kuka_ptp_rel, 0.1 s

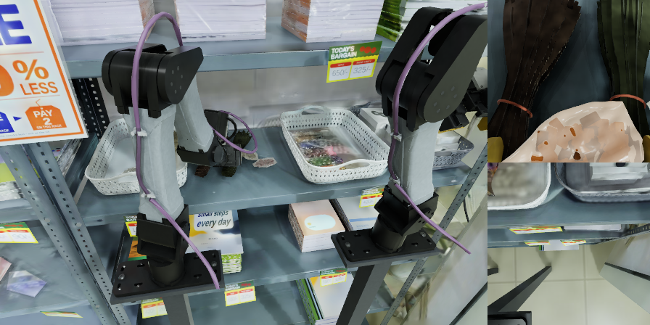R joints -80 70 73 -88 -28 -78, 106 -405 227, 47 -1 -88, -3 -100 -1, 93. L joints -24 98 27 34 -8 -9, 361 91 36, 79 -20 -58, -21 -98 5, 71. Camera -348 139 521, 80 -13 -59, -16 -99 0

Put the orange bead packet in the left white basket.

L: PTP_REL {A1 0.05, A2 -0.13, A3 0.01, A4 -0.13, A5 0.04, A6 0.03}
L: GRIP(68.7)
